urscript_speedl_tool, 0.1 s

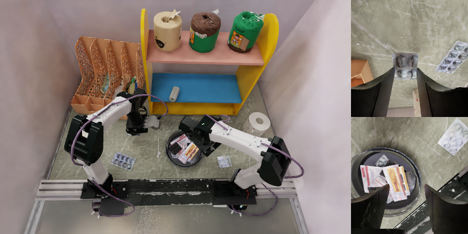R 163 832 351, 31 90 30, 64 4 -76, 64. L -168 865 443, 15 99 -6, -6 -5 -100, 39. Camera 944, 4 85 52, 100 -4 0

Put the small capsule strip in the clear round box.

speedl(in_tool([0.082, 0.090, 0.041, -0.16, -0.17, 0.39]), a=5) # right
rq_move(62) # right
speedl(in_tool([0.111, 0.033, 0.003, 0.00, 0.00, 0.00]), a=5) # left
rq_move(177) # left
